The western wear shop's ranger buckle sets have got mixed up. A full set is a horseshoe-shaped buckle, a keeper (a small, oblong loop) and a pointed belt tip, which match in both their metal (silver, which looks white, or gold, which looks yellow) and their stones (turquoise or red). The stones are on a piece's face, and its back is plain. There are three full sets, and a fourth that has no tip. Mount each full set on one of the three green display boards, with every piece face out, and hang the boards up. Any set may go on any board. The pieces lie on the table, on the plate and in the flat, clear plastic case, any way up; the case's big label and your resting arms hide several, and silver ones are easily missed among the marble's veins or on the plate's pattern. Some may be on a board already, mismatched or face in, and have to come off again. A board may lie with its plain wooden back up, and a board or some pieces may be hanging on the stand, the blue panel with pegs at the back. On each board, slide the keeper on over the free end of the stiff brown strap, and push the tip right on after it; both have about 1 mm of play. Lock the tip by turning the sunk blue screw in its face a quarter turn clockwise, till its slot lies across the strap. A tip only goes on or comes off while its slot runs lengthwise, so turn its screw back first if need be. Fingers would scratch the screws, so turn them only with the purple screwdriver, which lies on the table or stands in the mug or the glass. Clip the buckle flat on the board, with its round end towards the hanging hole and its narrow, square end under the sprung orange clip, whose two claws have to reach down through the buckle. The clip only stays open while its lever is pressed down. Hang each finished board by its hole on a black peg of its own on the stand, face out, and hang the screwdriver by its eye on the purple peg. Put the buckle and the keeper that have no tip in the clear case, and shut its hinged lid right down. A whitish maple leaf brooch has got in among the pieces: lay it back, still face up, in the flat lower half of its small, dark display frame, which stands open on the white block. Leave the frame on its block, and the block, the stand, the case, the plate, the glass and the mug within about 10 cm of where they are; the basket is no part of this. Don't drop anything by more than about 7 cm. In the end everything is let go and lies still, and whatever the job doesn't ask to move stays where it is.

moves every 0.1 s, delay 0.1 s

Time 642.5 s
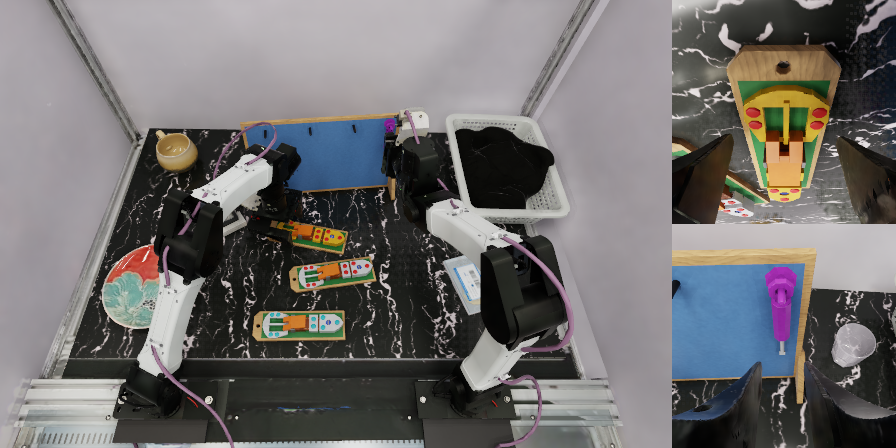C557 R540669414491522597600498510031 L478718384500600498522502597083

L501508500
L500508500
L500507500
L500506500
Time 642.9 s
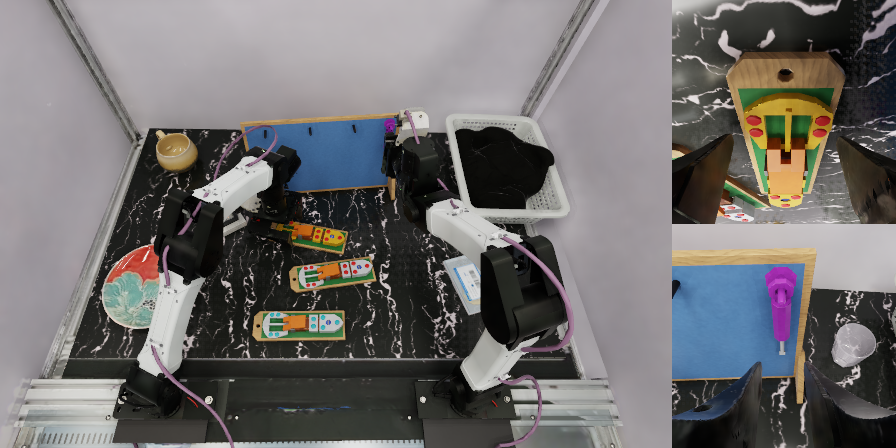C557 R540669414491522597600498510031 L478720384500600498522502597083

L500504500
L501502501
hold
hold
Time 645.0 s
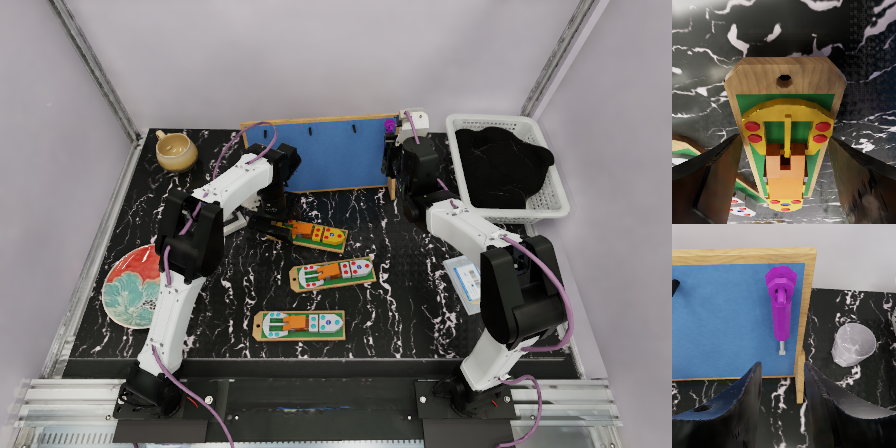C557 R540669414491522597600498510031 L478716384500600497522503597068

L506438518530525506490
L509426520540534507490
L513414519548540509490
L514408520552542511490
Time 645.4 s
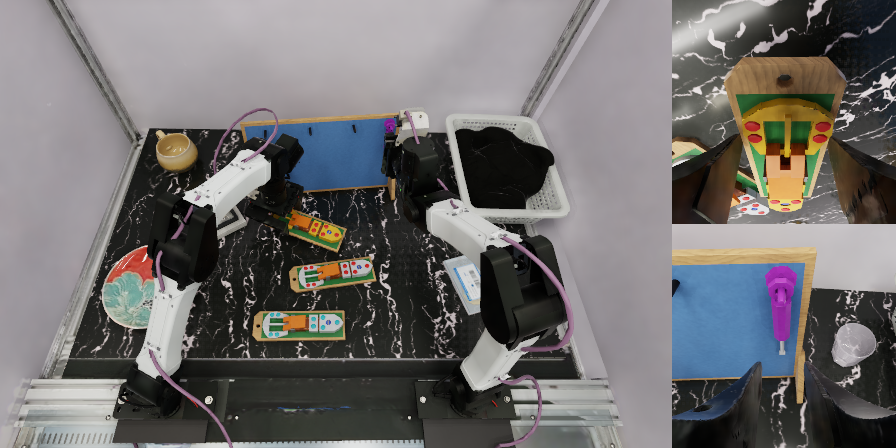C557 R540669414491522597600498510031 L477707386495599515541488590068

L511411528555539515490
L507416535557536518490
L502423543558531522490
L498424549560526524490
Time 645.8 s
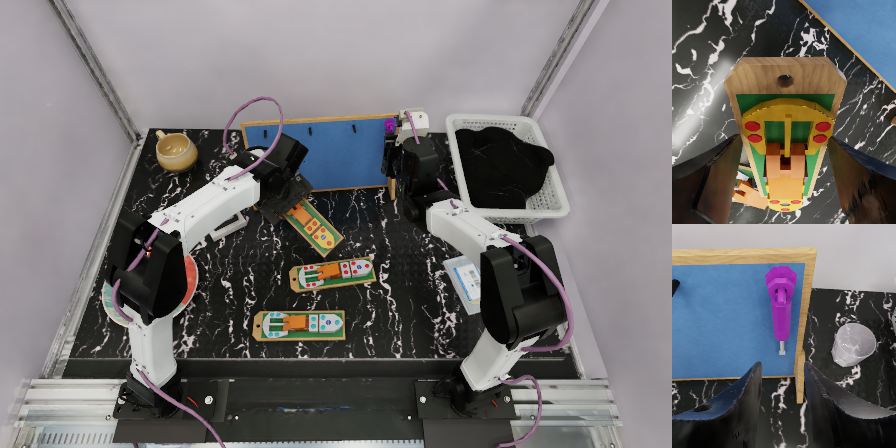C557 R540669414491522597600498510031 L479692387498584555575465556068

L491426554560520527490
L486424555560514528490
L478426547555508530490
L471426538552504530490
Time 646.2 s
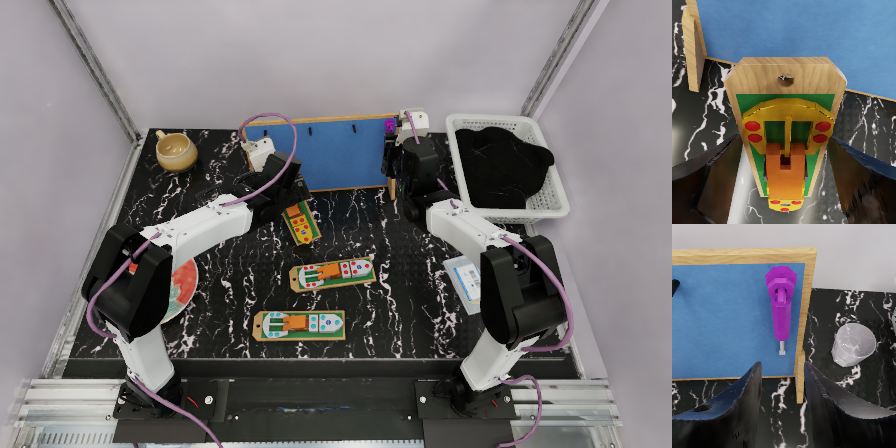C557 R540669414491522597600498510031 L475690397497556583595475521068

L472435524540502527490
L472448512529500525490
L479451509521498516490
L486451508518497508490
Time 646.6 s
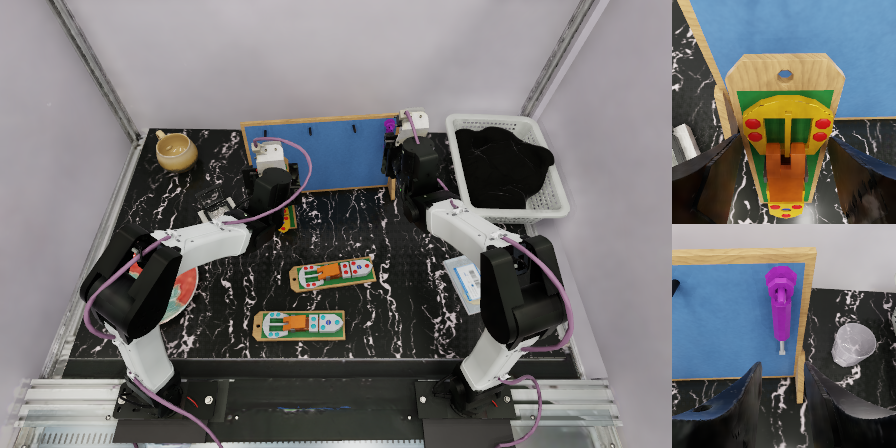C557 R540669414491522597600498510031 L469687402493532594600500507068

L490451508516496502490
L493453507514496498490
L494454506514496496490
L495456506513497495490
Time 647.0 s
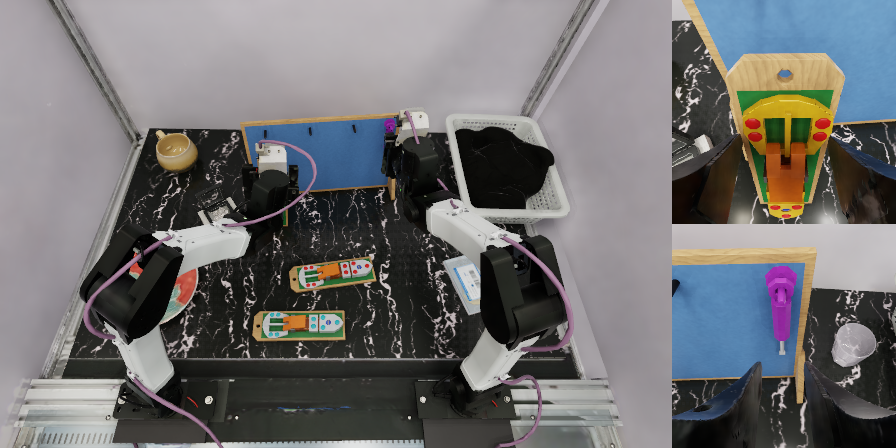C557 R540669414491522597600498510031 L467686402491528596599508507068

L496458506512497495490
L498466505510498495490
L500479504507499496490
L502492503503500498490
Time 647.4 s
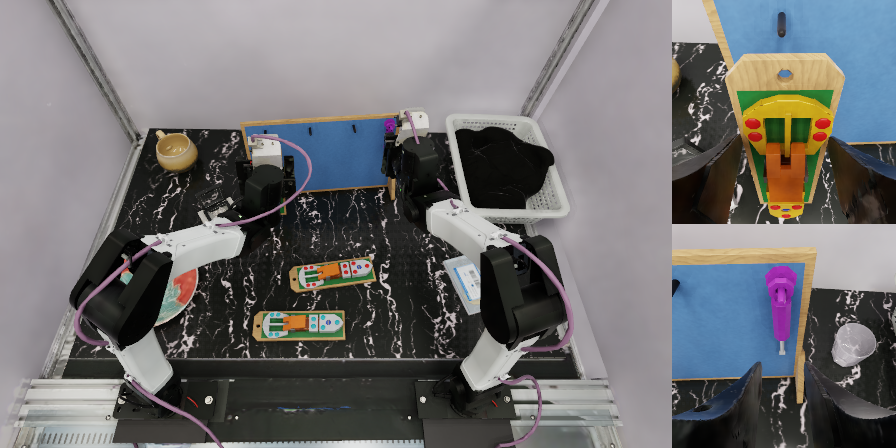C557 R540669414491522597600498510031 L465676403489519598599504510068

L503499502
L503502502
L503502502
L503502501
L502502501
L502502501
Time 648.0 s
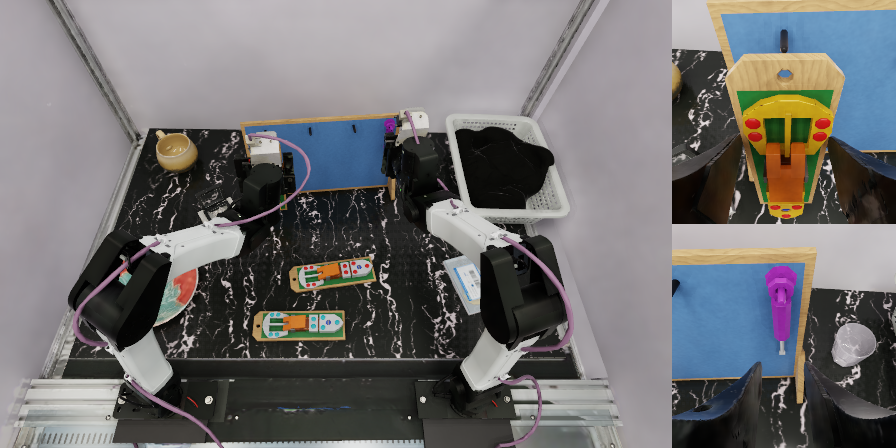C557 R540669414491522597600498510031 L465674404489517598599503511068

L502503501
L502504501
L501505500
L501507500
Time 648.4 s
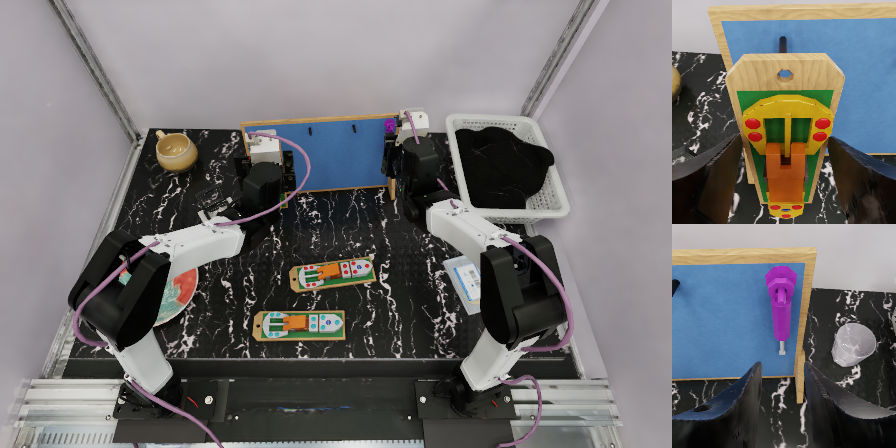C557 R540669414491522597600498510031 L466673404489516598599502511068

L501507499
L501506500
L501506500
L501505500
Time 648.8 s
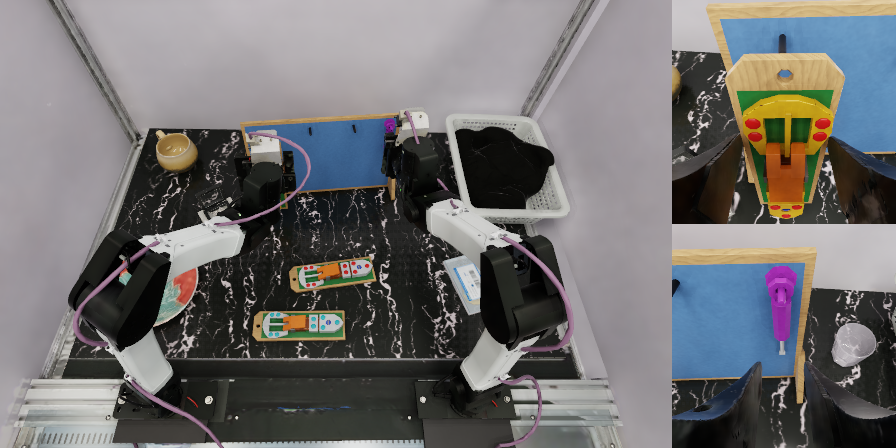C557 R540669414491522597600498510031 L466674404489517598599502510068

L500503500
hold
hold
hold
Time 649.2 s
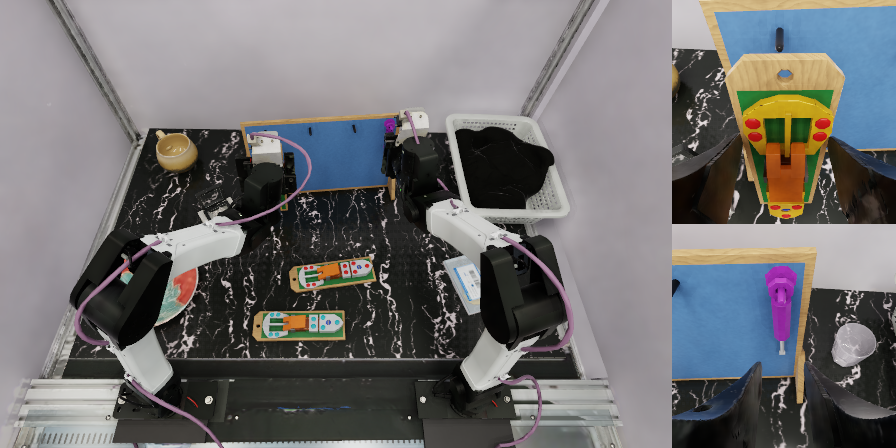C557 R540669414491522597600498510031 L466675404490518598599503510068

L499500504
L498500508501501500490
L498501512
L498501514
L499498513
L500495512503500500490
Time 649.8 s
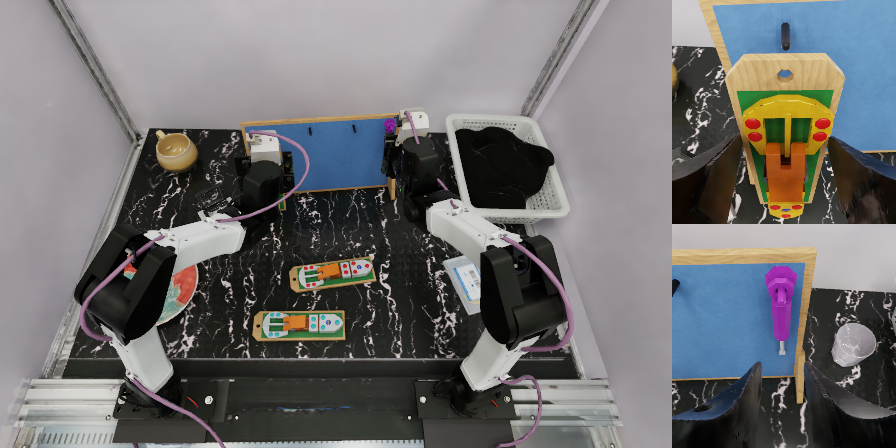C557 R540669414491522597600498510031 L464678407490520597599504510068

L501492508504500499490
L502491506504500499490
L502490504504500499490
L502490504504500499490
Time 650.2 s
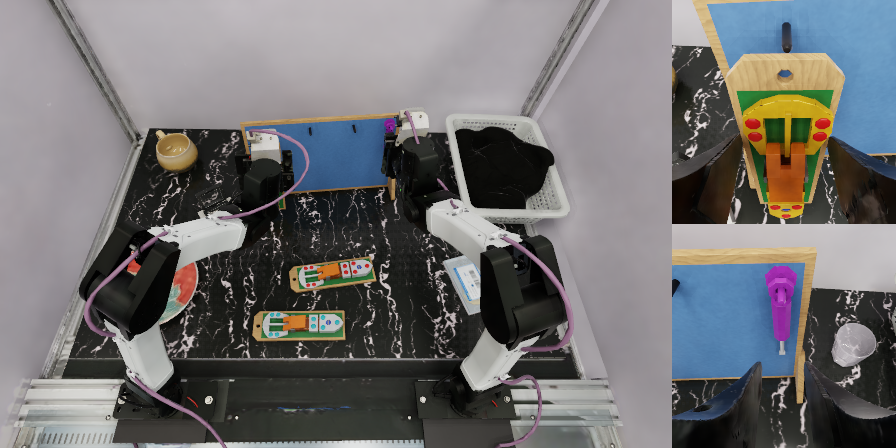C557 R540669414491522597600498510031 L464679408489520597599504510068

L502490504504500499490
L502490504504500499490
L502491503503500499490
L501493502
L500496501
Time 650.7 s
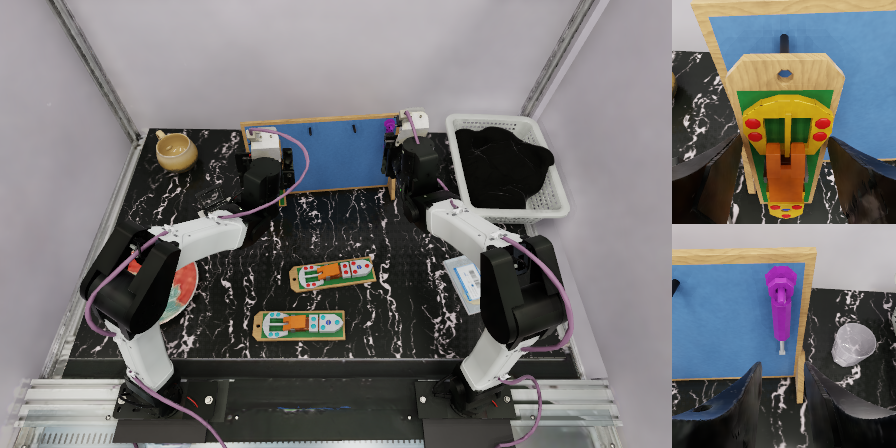C557 R540669414491522597600498510031 L465677409490518598599503510068

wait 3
L500501500
hold
L500501502
L500502503
L499502505
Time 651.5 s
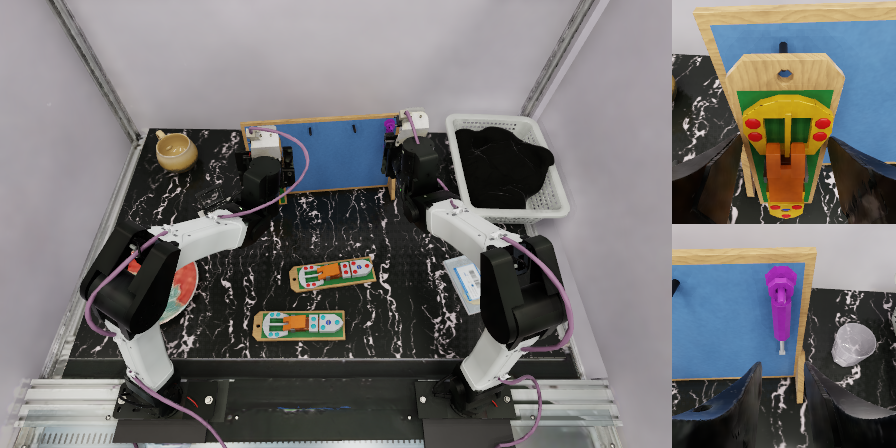C557 R540669414491522597600498510031 L465676410490517598599503510068

L499503505
L499503505
L500503505
L500503504
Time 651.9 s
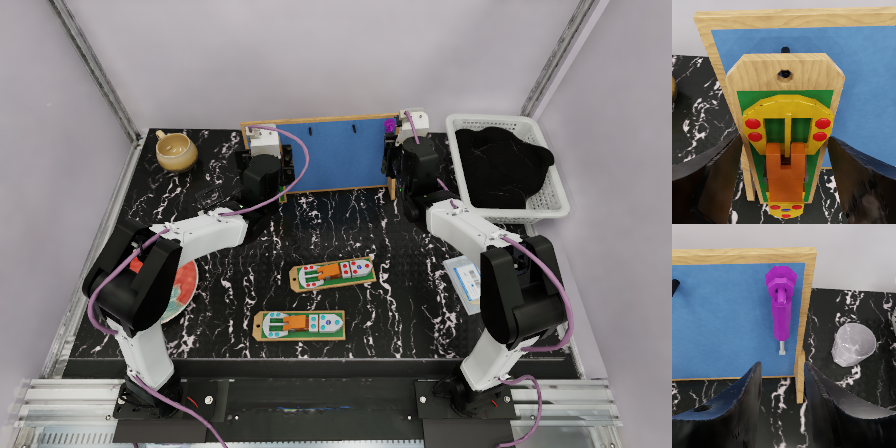C557 R540669414491522597600498510031 L464676411489517598599502511068

L500502504
L500502502
L500502502
L500502501
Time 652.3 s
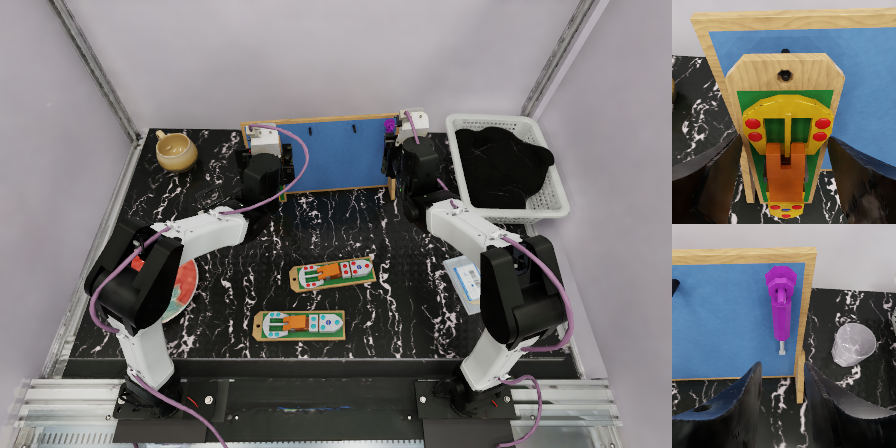C557 R540669414491522597600498510031 L464677412489517598599503511068

hold
hold
hold
hold
hold
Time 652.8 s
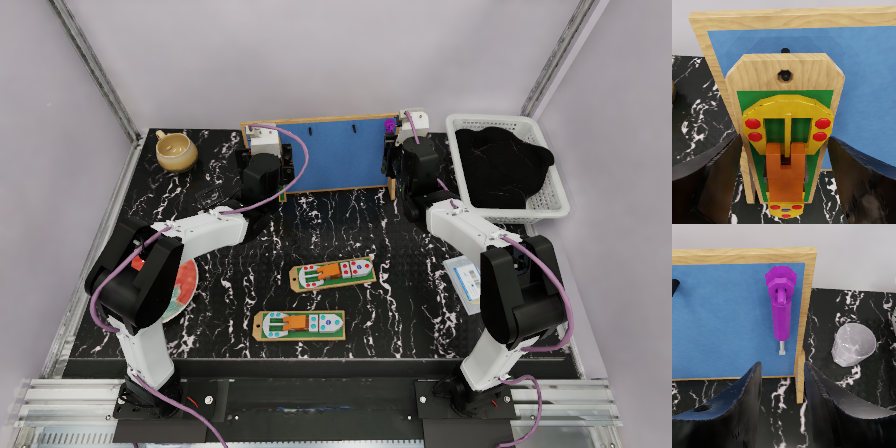C557 R540669414491522597600498510031 L464677412490517598599503510068

hold
L500500502
L500501504
L500502507
L499503508
L498503507
L498502506
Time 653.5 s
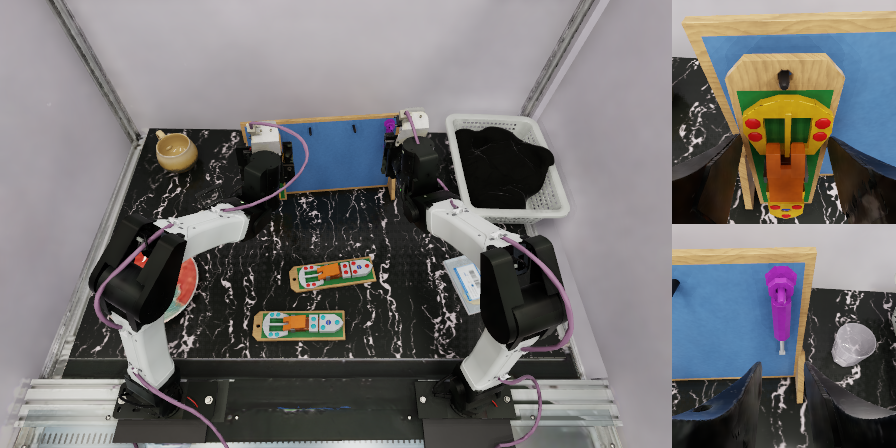C557 R540669414491522597600498510031 L464677414489517598599503510068

L499501504
L500501502
hold
hold
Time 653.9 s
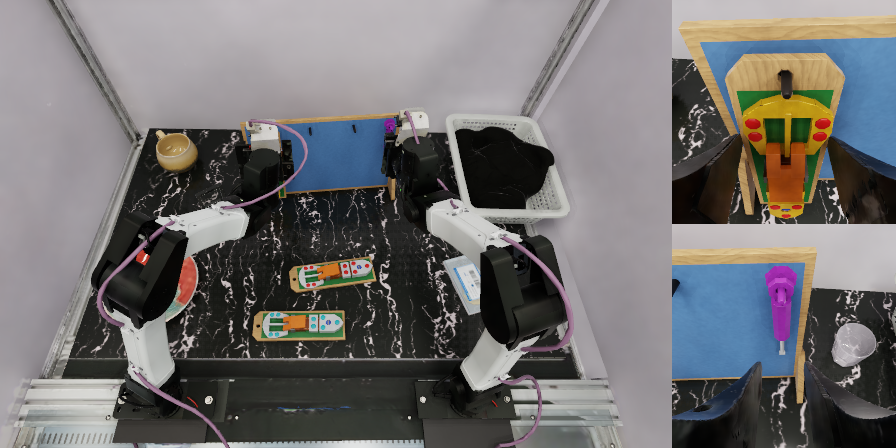C557 R540669414491522597600498510031 L464678416490517598599503510068

hold
L500501499500500500517
L500501499500500500517
L500501500500500500515
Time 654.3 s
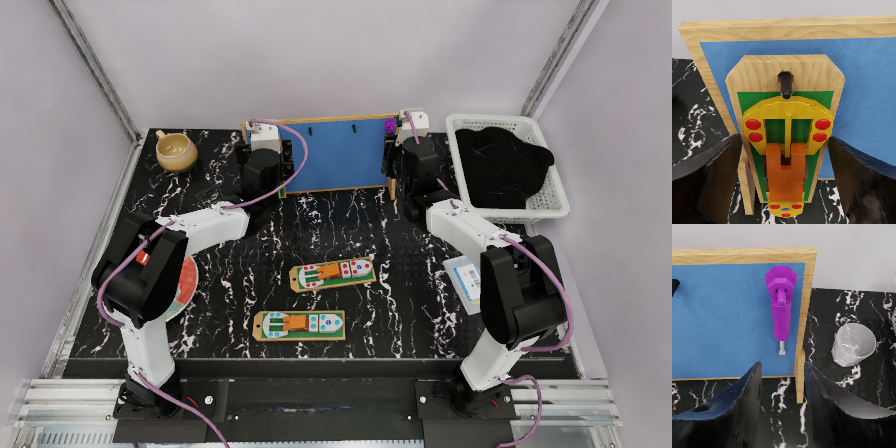C557 R540669414491522597600498510031 L464677416490517598599502510076

L499504499
L499506498
L499506498
L499506498
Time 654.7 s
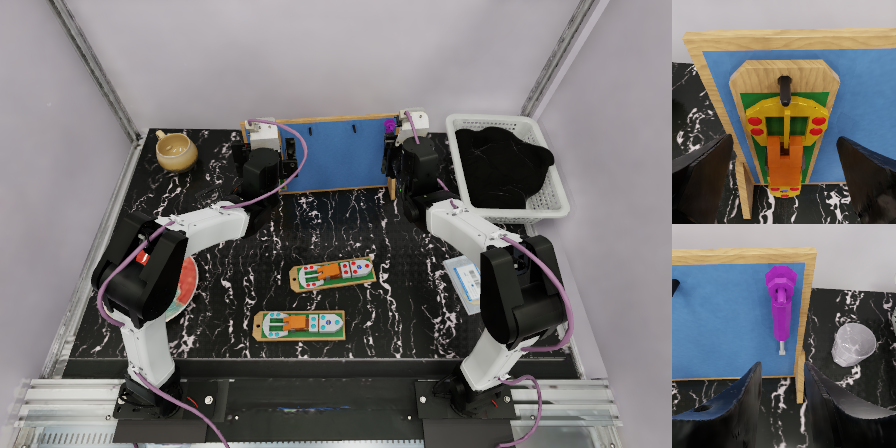C557 R540669414491522597600498510031 L464676416490516598599501510084

L499506498
L499506498
L499506498
L499506498
L499506498
L499505498
L499504498
L499504499
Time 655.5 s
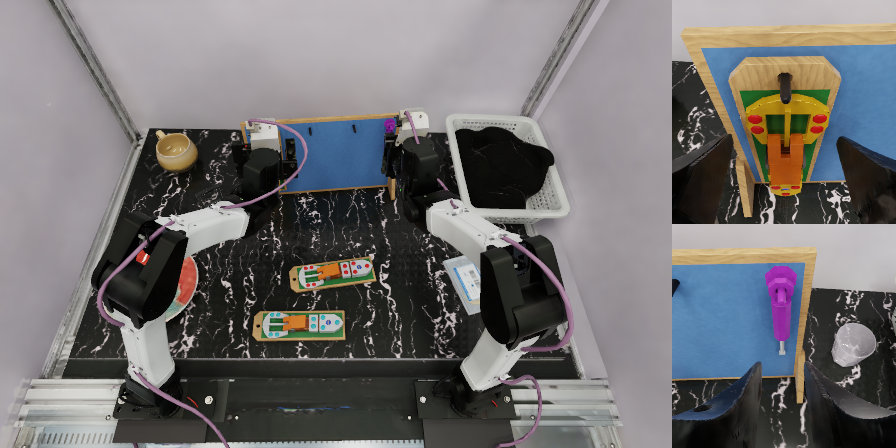C557 R540669414491523597600498510031 L464677416490516598599502510084

L500503499
L500502499
L500502499
L500502499
L500502499
hold
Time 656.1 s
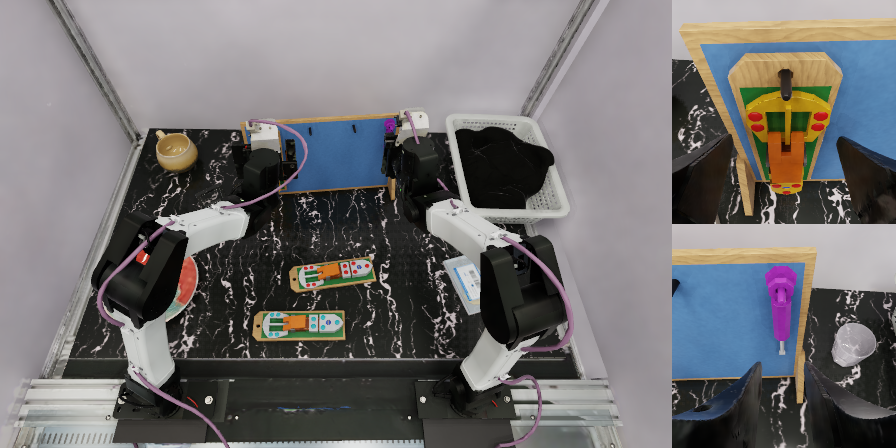C557 R540669414491523597600498510031 L464677416490517598599502510084

hold
hold
hold
R491516495492495494540 L500499493500499500500
R482532489483491488540 L499498487
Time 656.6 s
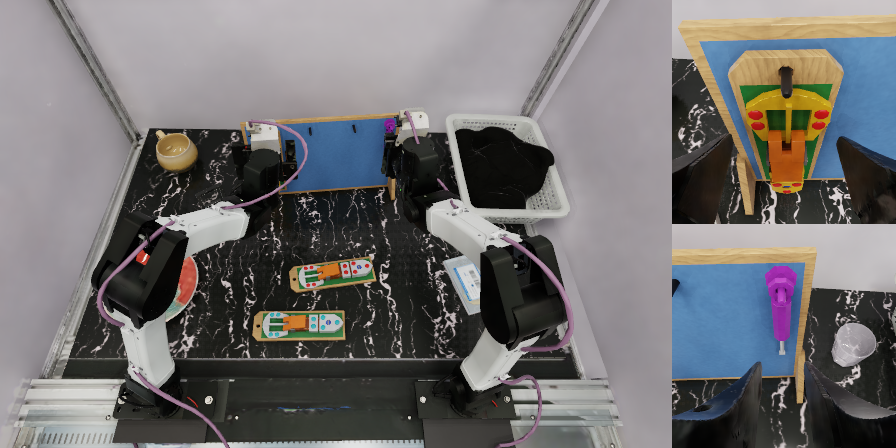C557 R540669414491523597599498510037 L464678416490517598599503510084

R463548478473482478540 L500499471497500502500
R445555470466474471515 L501494459495502503500
R437552459464467467510 L490489447489507505500
R440550450464463465500 L479489443482511507500
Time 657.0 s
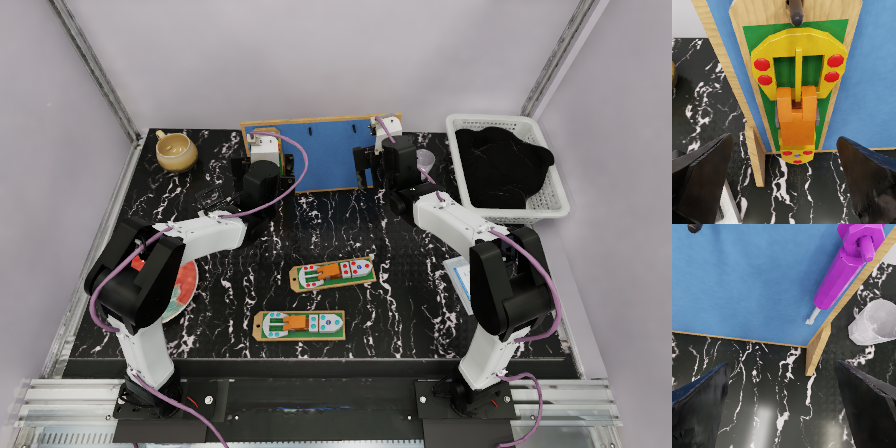C557 R529681410483546587595484526083 L462684407490525596599508508084

R451548439465461464500 L461495439475513507500
R459545432466460464500 L451505436470514508500
R466541425466459464500 L449515429467514506500
R471537421467457465500 L454522423466514504500
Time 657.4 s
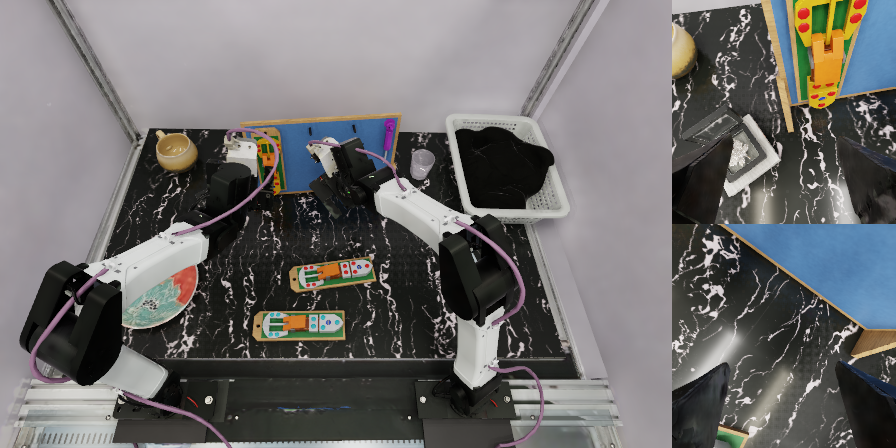C557 R510694395476576561570471565084 L451678390498542591599513496084

R479532417467456467500 L464522421469513502500
R486529414466456467500 L470519422472512500500
R492523416467457469500 L479512440481509499500
R494517418468457471500 L485505458488506499500
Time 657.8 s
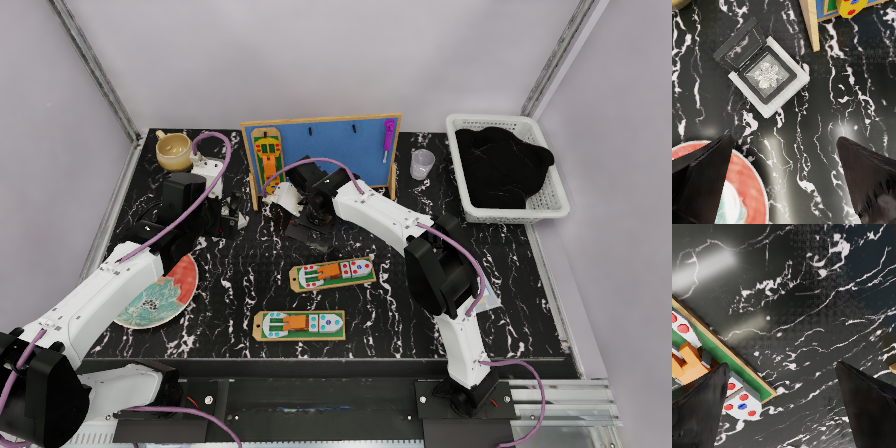C557 R499705374484595528528478593084 L437681370504563578598513485084

R496511435475464478500 L493504477493504499500
R496506452482471484500 L498504488496503499500
R501500471488482491500 L501504494497502499500
R504497483492489495500 L501501496
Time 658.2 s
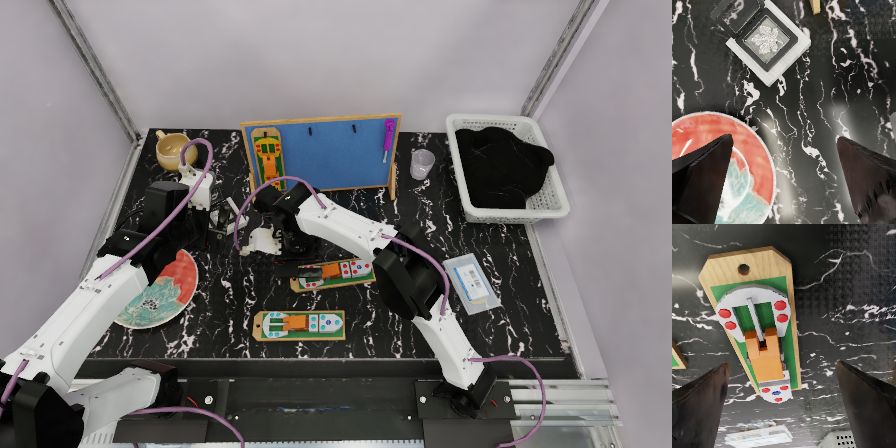C557 R493710357498600505491495599084 L434682362507568573598510481084

R508496489494495496500 L501499498
R507496492495497497500 L500498499
R506496492496498498500 L500498499
R505496492496499498500 L500497500
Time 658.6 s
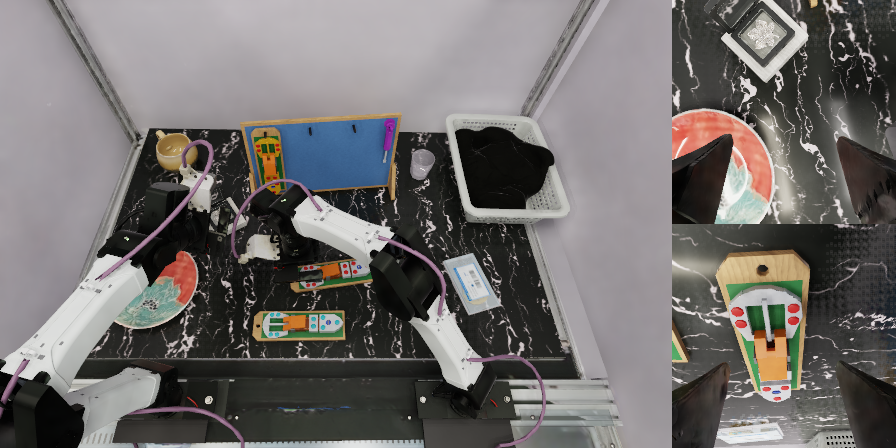C557 R493710356499600503485497599084 L434682362508570571597510480084

R504496493496499498500 L500497500
R503496495497500499500 L500497500
R501498497 L500498501
R502501498 L500498501
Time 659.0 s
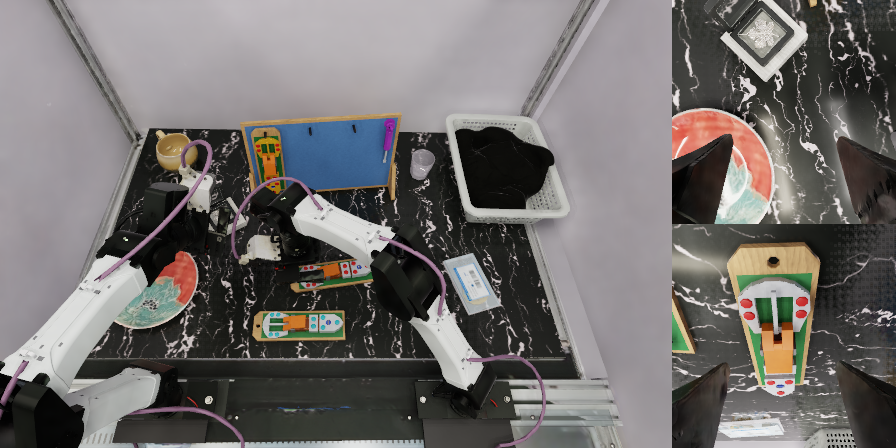C557 R494709354500600500484500599084 L434682361508569572597509480084

R501502499
R501502500
R501502501
R501502501
R501502501
R500502501
R501502501
R501502500
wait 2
R502501500
hold
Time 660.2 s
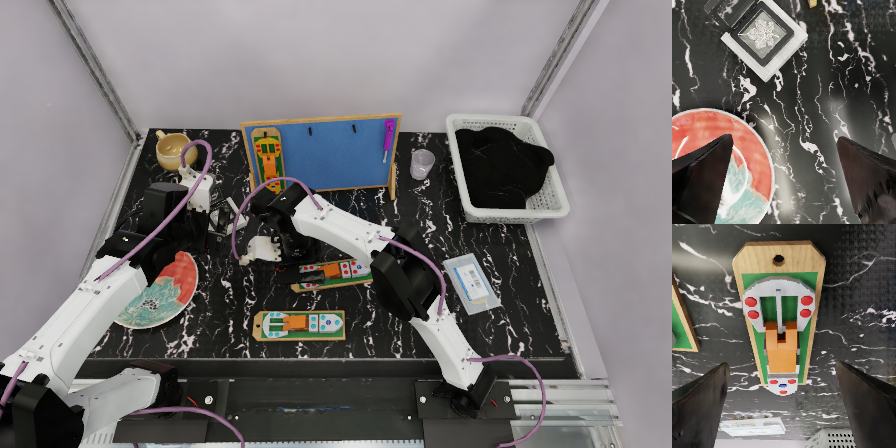C557 R494709354501600499484501599084 L434682361508569572597509480084

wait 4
R497512502501500501500
R494523504503500502500
R497530501502500501500
R498529500501500501500
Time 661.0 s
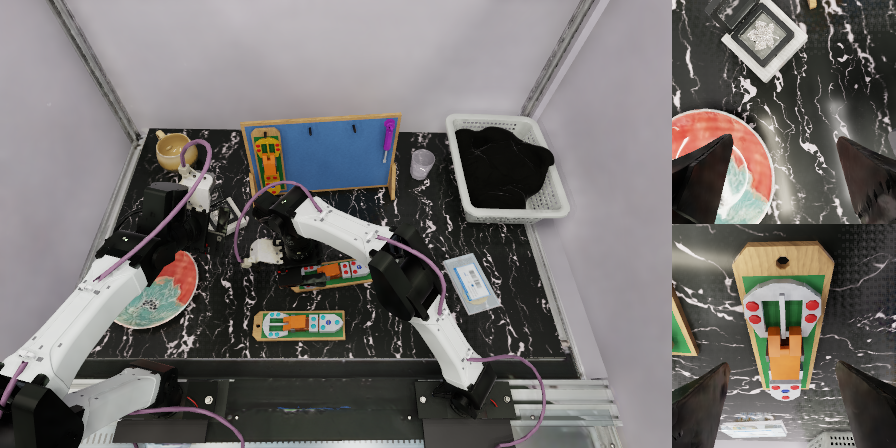C557 R495713353502600498484502599084 L434682361508569572597509480084

R497518502
R494508503502499502500
R493501504503499503500
R493499504503499502500
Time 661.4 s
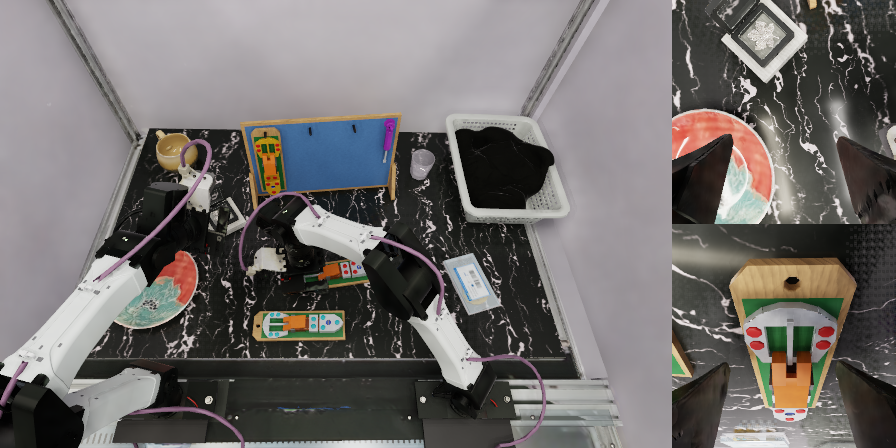C557 R496719352503600497484503599084 L434682361508569572597509480084

R494499503
R495498503
R495498502
R496498502
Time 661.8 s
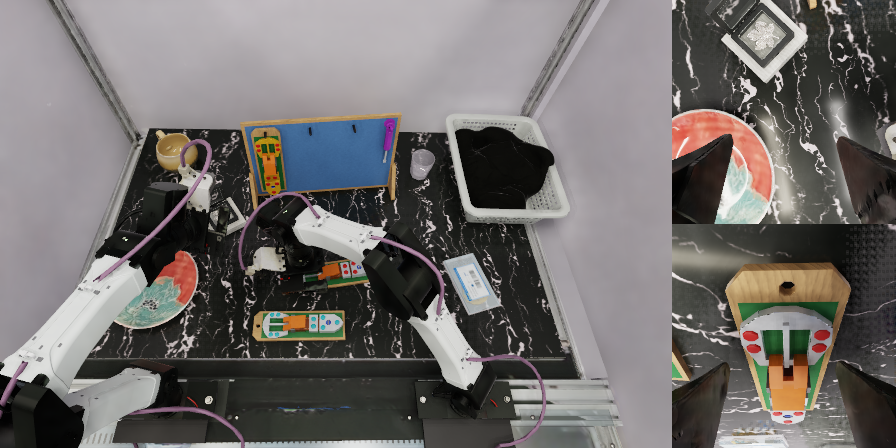C557 R496719353503600498484502599084 L434682361508569572597509480084

R497498502
R499498502
R499498502
R499498502
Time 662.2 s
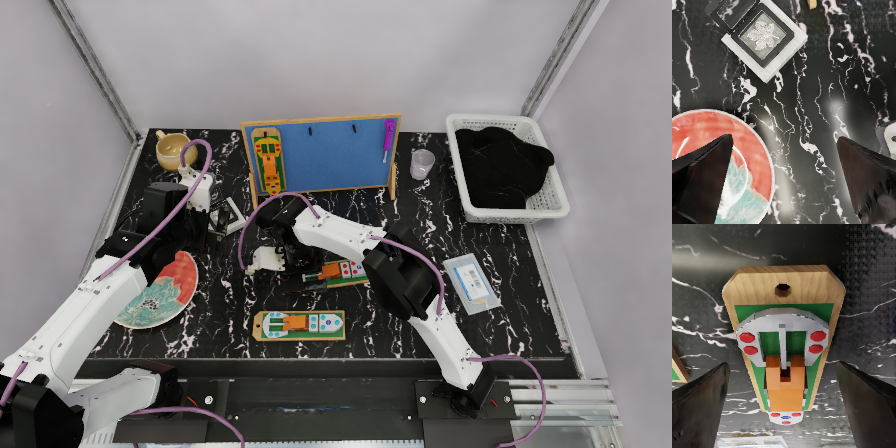C557 R495719353502600499484502599084 L434682361508569572597509480084

R499498501
R499498501
R499498501
R499498501
R499498500
hold
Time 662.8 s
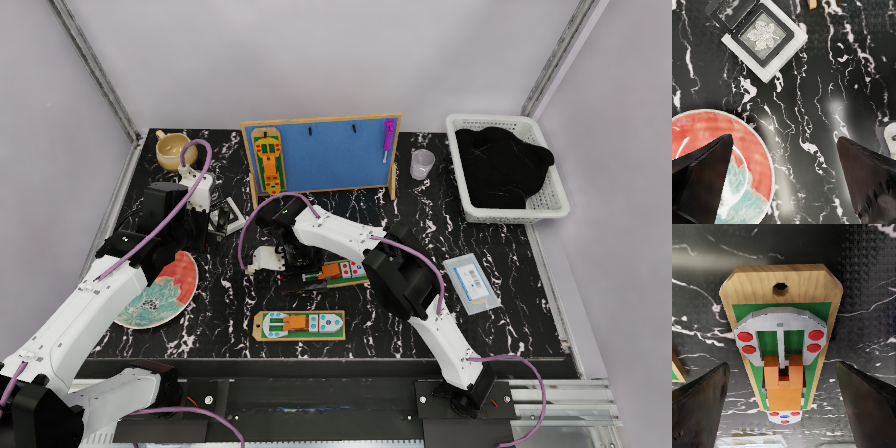C557 R495719353502600499484501599084 L434682361508569572597509480084

hold
R499500500
hold
R498502500500500501500
R499504500
R499506500
R499508500
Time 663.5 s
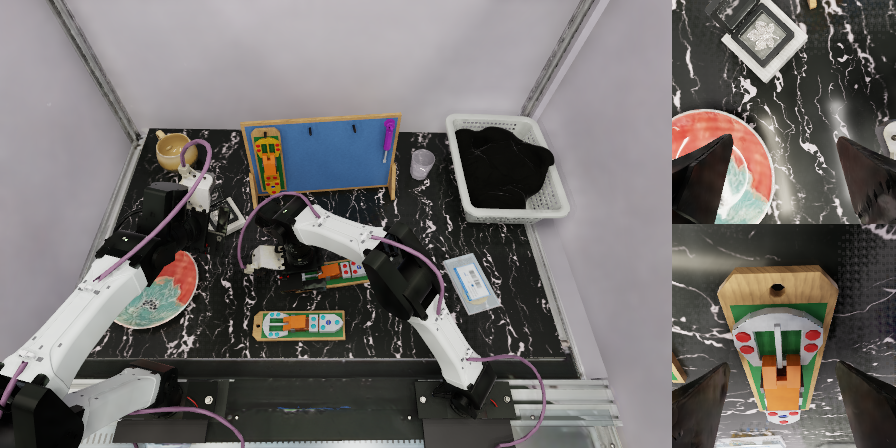C557 R495719354501600500484500599084 L434682361508569572597509480084

R500509499
R501512498
R502513497
R504514496
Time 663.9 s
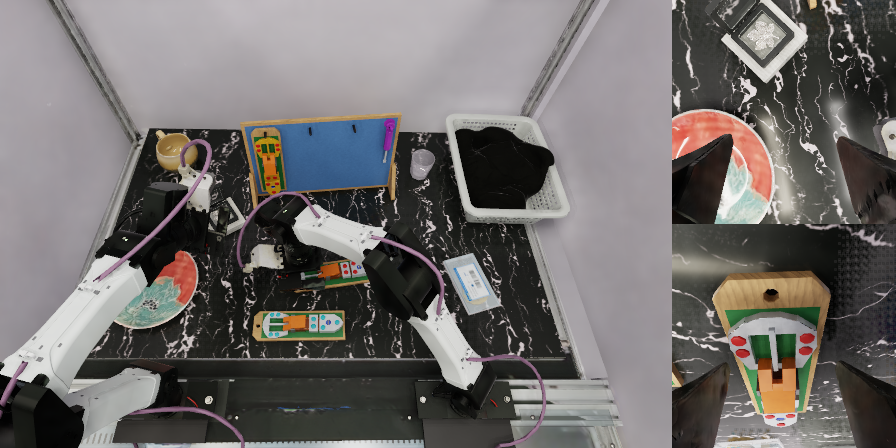C557 R494719355500600501484499599084 L434682361508569572597509480084

R505513495497501498500
R506512494497501498500
R505511495497500498500
R505511495497500498500
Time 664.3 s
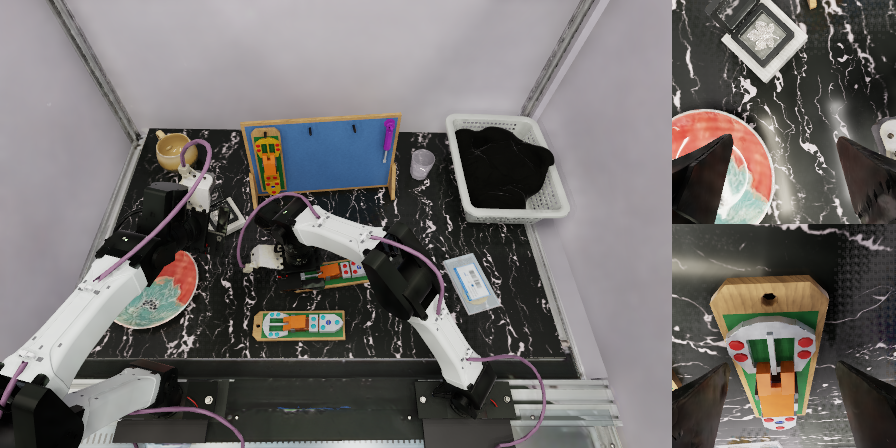C557 R494720355500600501484499599084 L434682361508569572597509480084

R505511495497500498500
R505510495497500498500
R504508496
R501503497
R499500499
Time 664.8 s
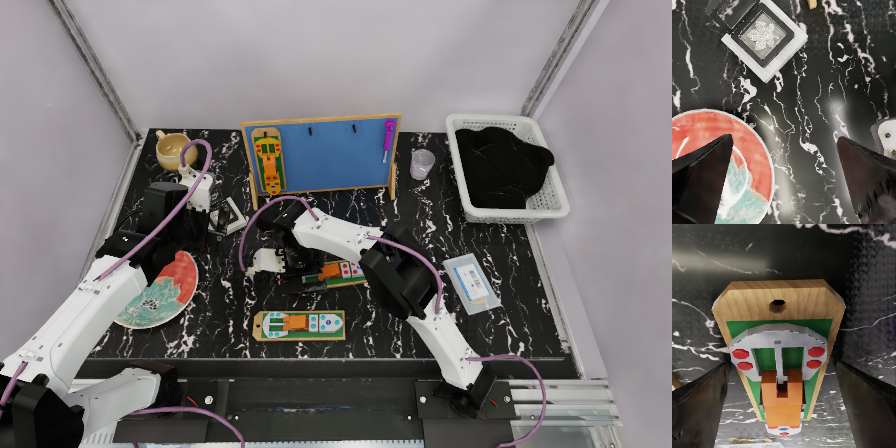C557 R495723354502600499484501599084 L434682362508569572597509480084

hold
hold
R499499499500500501473
R499499499500500501473
R499499499500500501480
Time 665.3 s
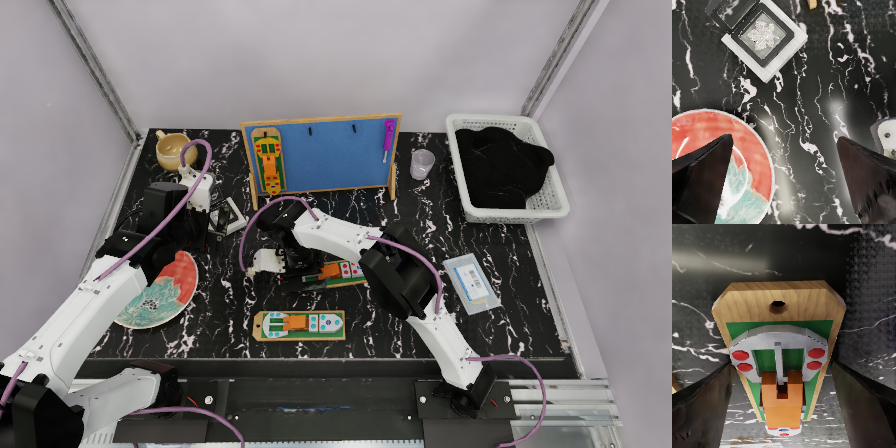C557 R495723354502600500484501599072 L434682362508569572597509480084

R500499498499500501490
R500499498499500500489
R500499498499500501489
R500499498
hold
R500499498
R499499498
R499499498
R499499498
R499499498
R499499498
R503492495498500499490 L497502489497501499500
R506485492497500497490 L494504478494502499500
R505469495498501498490 L495504479494502499500
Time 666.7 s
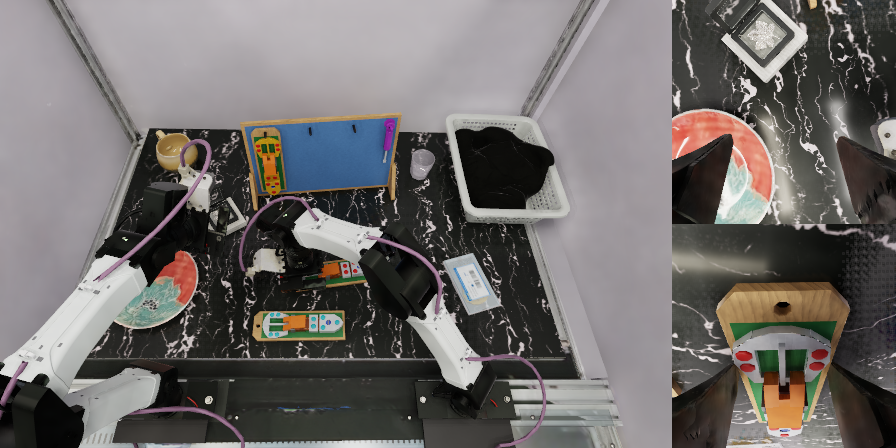C557 R495723354502600500484500599068 L434682361508569571598509480084

R502453498500501499490 L497504481495502499500
R495440521510507506490 L500505487496502500500
R487432546522514512490 L500506490496502500500
R486432567532524520490 L500506491497502500500
